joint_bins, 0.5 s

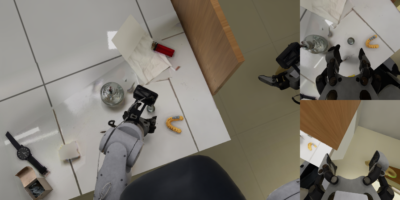R joints -105 -64 137 -114 -32 -45 64, 354 -444 202, 75 31 -58, 39 -92 1, 121. L joints 79 -92 -56 -103 86 -14 -72, 364 -42 74, 36 -40 -84, -74 -67 0, 54. Camera 194 9 1265, 17 -7 -98, -37 -93 0

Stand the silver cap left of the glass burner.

128 128 128 128 128 128 128 255 125 127 131 132 126 129 127 111
